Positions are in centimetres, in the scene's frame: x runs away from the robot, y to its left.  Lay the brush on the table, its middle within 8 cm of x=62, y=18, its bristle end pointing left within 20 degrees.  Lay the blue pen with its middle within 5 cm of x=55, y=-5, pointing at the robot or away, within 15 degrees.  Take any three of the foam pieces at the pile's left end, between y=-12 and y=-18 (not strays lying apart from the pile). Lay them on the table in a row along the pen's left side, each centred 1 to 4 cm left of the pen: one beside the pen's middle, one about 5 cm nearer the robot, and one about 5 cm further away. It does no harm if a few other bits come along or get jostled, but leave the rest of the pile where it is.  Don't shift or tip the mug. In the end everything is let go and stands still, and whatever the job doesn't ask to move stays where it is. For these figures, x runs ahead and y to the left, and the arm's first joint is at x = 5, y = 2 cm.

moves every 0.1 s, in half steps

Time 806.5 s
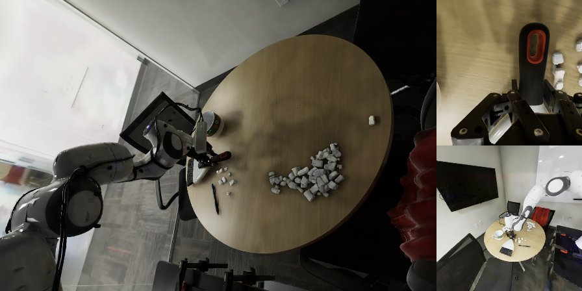C540 R332681368501600497503497400039e350537284

R493524521505496503490
R495510520505496503490
R497504516505496503490
R496502514505496503490
R495502511504494502490
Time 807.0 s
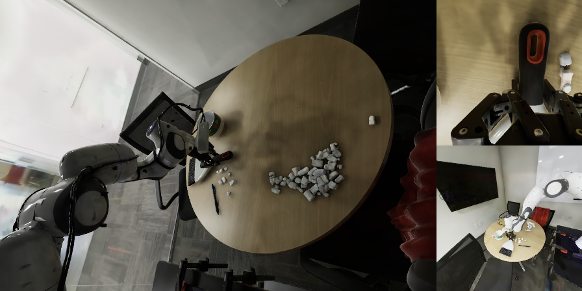C540 R332683369501600498503498400039e350540285

R496502509504494502490
R496502509504494502490
R495502506504496502521
R496500505504498502521
R497500503501500503521
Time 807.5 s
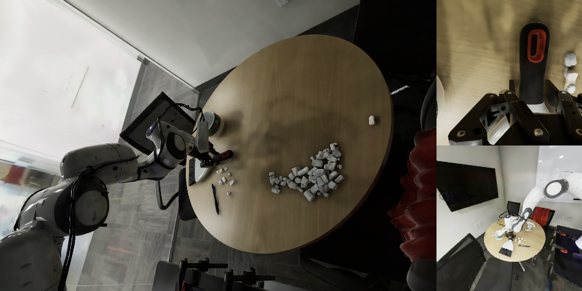C540 R332683371501600500506500400050e349540285

R498500499499500502514
hold
hold
hold
hold
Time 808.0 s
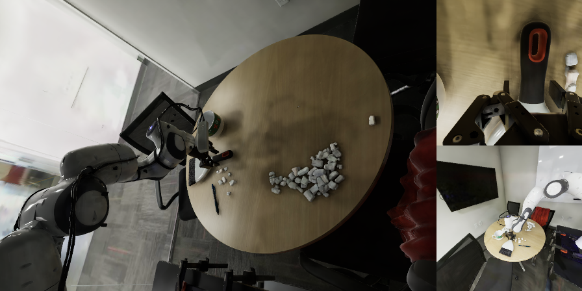C540 R332683371500600500506500400060e349540285

hold
hold
R501484498
R501468498
R502442496
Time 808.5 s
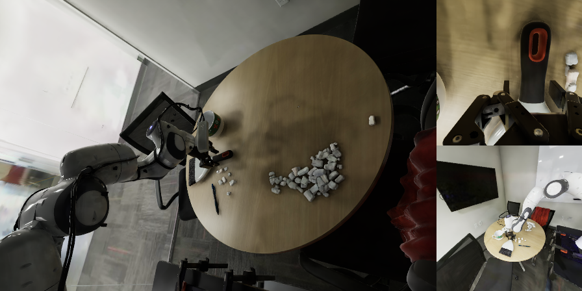C540 R332682372500600500505500400060e349539285

R501418494
R497418472498514499500
R494426447496528500500
R490448412494554499500
R490466388496572500500
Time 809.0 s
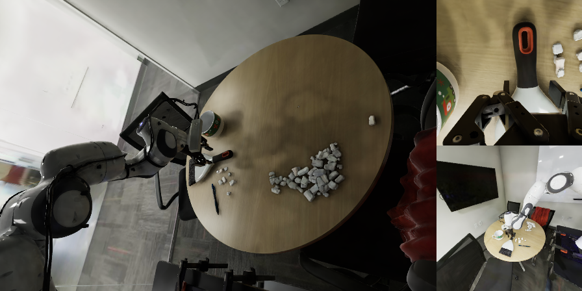C540 R331673369499600501489501401060e348531282

R491476371496588498476
R491480362499598497476
R491478357499602497480
R489474356499604497490
R490470359499604497500
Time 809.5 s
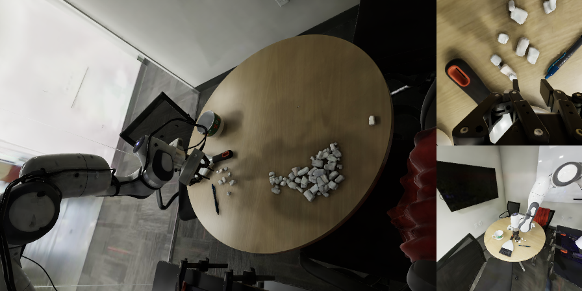C540 R328674349499600499434499425036e342520278

R489470361499604497500
R490470372500594496500
R491470386502582496500
R493472411501560498500
R494474431501544498500
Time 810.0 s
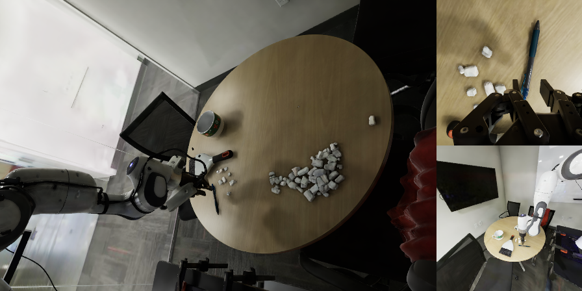C540 R327673331500600499406499467036e335512273

R499476455501526498500
R500478471501516498500
R497480479500508500500
R496482480
R495484482
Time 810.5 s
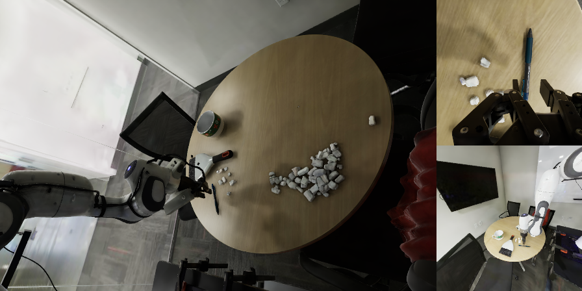C540 R327672329500600499403500475036e334510271

R495486482
R494486484
R494490489
R494494493
R495498497
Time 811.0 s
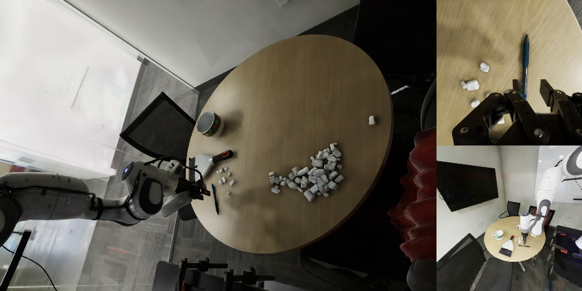C540 R327670326500600499403500476036e334508270

R496502500
R497502503
R498504504
R501504503
R501504503
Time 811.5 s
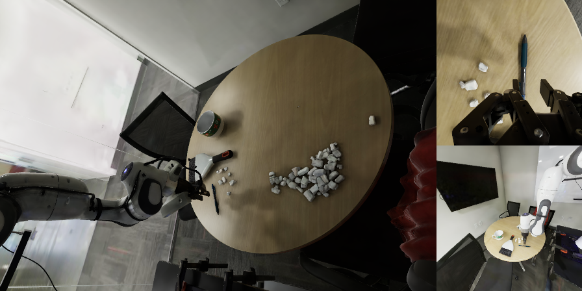C540 R326670326500600499403500476036e334508269

R501504503
R501504503
R503504503
R503504503
R503504503
R503504503
R501504503
R501504503
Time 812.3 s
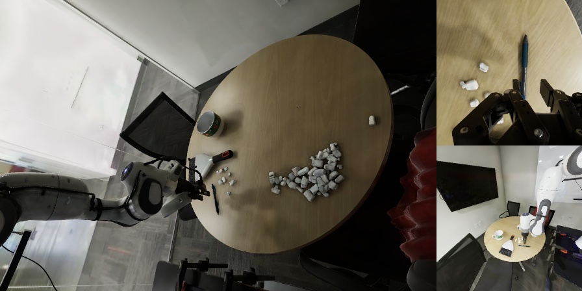C540 R327670326500600499403500476036e334508270

R498502504
R498502504
R498502504
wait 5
R501514498
R498530499
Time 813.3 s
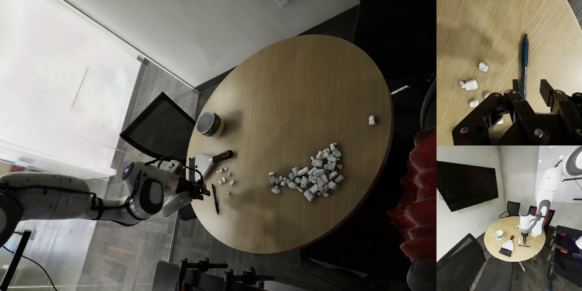C540 R326671326500600499403500476036e334509271

R498550499
R499566502
R499568502
R500564504
R502548505
